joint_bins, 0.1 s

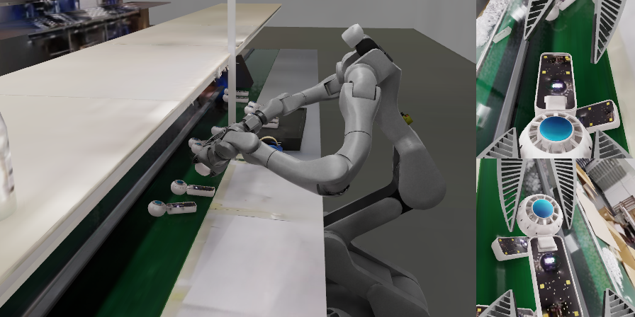R joints -58 -71 -17 -131 5 -7 15, 517 -66 165, 64 67 -38, 65 -20 73, 80. L joints 44 53 14 -119 0 8 -52, 531 60 153, 43 -71 -55, -81 -2 -59, 69. Camera 175 1777 828, 12 -93 -34, -99 -13 0

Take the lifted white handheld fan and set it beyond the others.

109 135 152 123 137 119 135 174 139 128 116 127 120 137 132 134
